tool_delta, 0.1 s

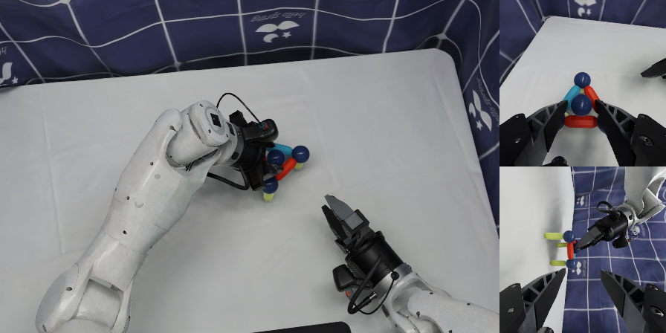R 148 1115 345, -59 8 80, -5 -100 6, 56. L 43 1137 445, 55 82 16, 28 0 -96, 45. Camera 1229, 0 94 35, 100 0 0

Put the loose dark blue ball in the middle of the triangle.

R500500500500500500501 L500499479500500500501
